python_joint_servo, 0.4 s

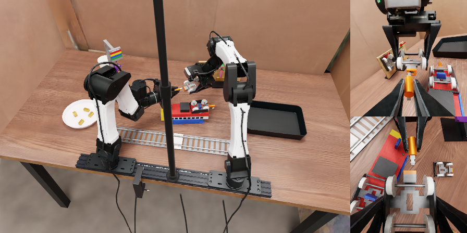R joints 17 123 114 -79 -33 -112, 385 -36 160, -9 54 -84, 79 55 26, 64. L joints -20 100 22 75 35 19, 339 37 157, 60 -80 -3, -77 -57 -29, 12. Camera -472 -96 919, 65 11 -75, 17 -99 0
right.servo_j([0.302, 2.143, 1.986, -1.372, -0.582, -1.947])
right.gripper.move(0.064)
left.servo_j([-0.340, 1.745, 0.382, 1.315, 0.615, 0.336])
left.gripper.move(0.012)

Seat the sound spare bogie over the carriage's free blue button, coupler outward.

right.gripper.move(0.023)
left.servo_j([-0.348, 1.763, 0.380, 1.312, 0.610, 0.329])
left.gripper.move(0.000)
